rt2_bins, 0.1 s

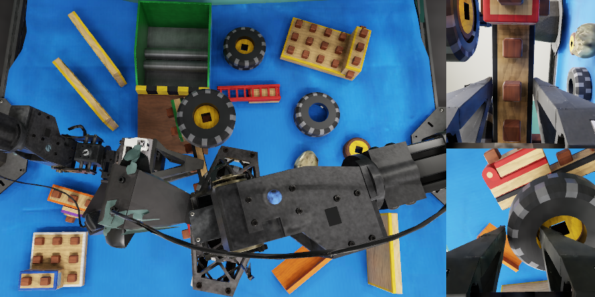R -128 2 219, -1 4 -100, 98 -17 -1, 24. L -46 47 141, -10 -100 1, 2 -1 -100, 31. Camera -134 11 681, 21 -2 -98, 1 -100 2

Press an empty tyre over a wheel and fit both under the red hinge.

0 128 128 127 128 128 128 206 128 128 128 128 128 128 182
